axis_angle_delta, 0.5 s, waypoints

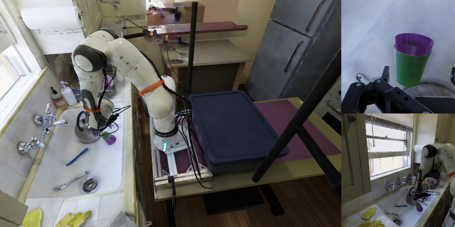R 401 -213 -55, -4 -9 -99, 71 70 -9, 88. Camera 49 618 865, -10 -72 -69, -99 14 0

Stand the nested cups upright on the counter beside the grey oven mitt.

position: 1.0 -1.3 -1.7; rotation: 0.14 -0.71 0.69 1.1; gripper: 8.8
